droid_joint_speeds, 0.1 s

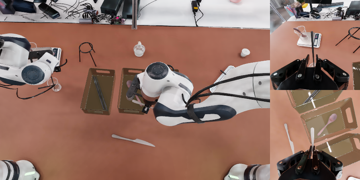R joints 28 16 27 -126 -14 142 -3, 326 -73 123, 5 0 -100, 92 -39 4, 8. L joints -10 3 0 -145 93 157 -110, 520 465 132, 56 30 -77, 28 -95 -16, 31. Camera -5 5 961, 45 -1 -89, 1 -100 2

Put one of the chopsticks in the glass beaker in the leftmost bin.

[-0.12, -0.03, -0.11, -0.03, 0.15, 0.02, 0.15, 1.00, 0.00, 0.00, -0.01, 0.01, -0.21, -0.01, 0.18, 1.00]
